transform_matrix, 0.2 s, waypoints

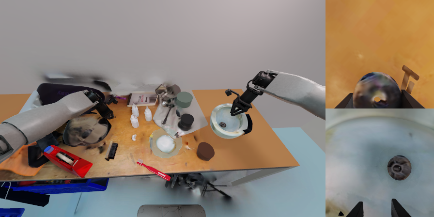R 568 -339 151, -19 35 -92, 82 -45 -34, 24. L 658 434 13, 14 -14 -98, -72 -70 -1, 41. Base. Head 0 48. Camera 157 58 656, 66 0 -75, 0 -100 0
right matrix: 0.533 0.824 -0.192 0.568 0.821 -0.449 0.352 -0.339 0.204 -0.345 -0.916 0.151; gripper: 0.024
left matrix: 0.683 -0.716 0.144 0.658 -0.703 -0.698 -0.135 0.434 0.198 -0.009 -0.980 0.013; gripper: 0.041
base: 0.000 0.000 0.000
head: 0.000 0.846

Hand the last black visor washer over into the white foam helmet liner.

right matrix: 0.532 0.825 -0.191 0.568 0.821 -0.449 0.352 -0.339 0.204 -0.345 -0.916 0.151
left matrix: 0.679 -0.720 0.147 0.658 -0.706 -0.694 -0.139 0.433 0.202 -0.009 -0.979 0.013; gripper: 0.027
base: 0.000 0.000 -0.001
